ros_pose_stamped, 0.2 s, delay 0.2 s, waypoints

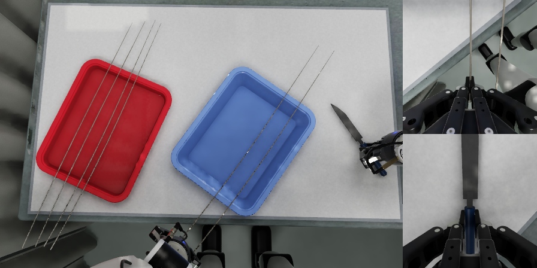R 381 -302 17, 9 5 -99, 55 -84 0, 16. L 150 170 38, 4 -4 -100, -62 -79 1, 4. Camera 290 113 837, 15 1 -99, 2 -100 -1
right_pose: {position: {x: 0.3806, y: -0.3024, z: 0.0166}, orientation: {x: -0.957, y: -0.284, z: -0.052, w: 0.013}}
right_gripper: {position: 0.0155}
left_pose: {position: {x: 0.1498, y: 0.1705, z: 0.0375}, orientation: {x: 0.945, y: -0.326, z: 0.027, w: 0.013}}
left_gripper: {position: 0.0036}

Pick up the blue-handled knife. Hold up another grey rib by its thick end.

right_pose: {position: {x: 0.3781, y: -0.2855, z: 0.0836}, orientation: {x: -0.958, y: -0.283, z: -0.051, w: 0.013}}
right_gripper: {position: 0.0000}
left_pose: {position: {x: 0.1916, y: 0.1674, z: 0.0929}, orientation: {x: 0.944, y: -0.328, z: 0.026, w: 0.014}}
left_gripper: {position: 0.0000}
